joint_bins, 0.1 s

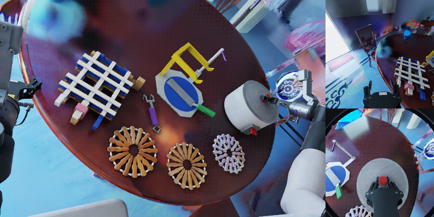R joints 16 48 34 -60 -11 47 53, 451 -697 154, 65 -14 -74, -21 -98 0, 27. L joints 8 18 3 -126 -23 60 8, 465 219 177, 81 -11 -58, -15 -99 -2, 70. Camera 136 197 697, 38 -51 -77, -22 -86 46

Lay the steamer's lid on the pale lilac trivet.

127 131 128 124 128 133 131 0 128 128 128 128 128 128 128 255
